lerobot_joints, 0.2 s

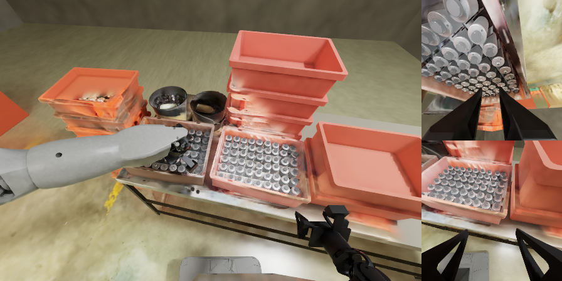R joints 57 -29 -5 146 -34 -29 -26, 282 -276 166, 80 -3 -60, -3 -100 1, 89. L joints 70 53 -95 -113 -40 27 86, 518 219 165, 27 31 -91, -77 64 -1, 32. Torso joints -275. Base. Camera 159 60 743, 60 0 -80, 0 -100 0
{"right_j1.pos": 57.5, "right_j2.pos": -28.7, "right_j3.pos": -4.9, "right_j4.pos": 145.5, "right_j5.pos": -33.8, "right_j6.pos": -29.5, "right_j7.pos": -25.7, "right_grip.pos": 99, "left_j1.pos": 70.3, "left_j2.pos": 53.3, "left_j3.pos": -94.5, "left_j4.pos": -113.4, "left_j5.pos": -40.5, "left_j6.pos": 26.8, "left_j7.pos": 86.0, "left_grip.pos": 36, "t1.pos": -275.0, "forward.pos": 0.0, "left.pos": 0.0, "turn_left.pos": 0.0}

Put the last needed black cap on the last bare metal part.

{"right_j1.pos": 57.5, "right_j2.pos": -28.7, "right_j3.pos": -4.9, "right_j4.pos": 145.5, "right_j5.pos": -33.8, "right_j6.pos": -29.5, "right_j7.pos": -25.7, "right_grip.pos": 99, "left_j1.pos": 69.2, "left_j2.pos": 53.3, "left_j3.pos": -94.2, "left_j4.pos": -117.2, "left_j5.pos": -41.4, "left_j6.pos": 26.6, "left_j7.pos": 86.6, "left_grip.pos": 36, "t1.pos": -275.0, "forward.pos": 0.0, "left.pos": 0.0, "turn_left.pos": 0.0}
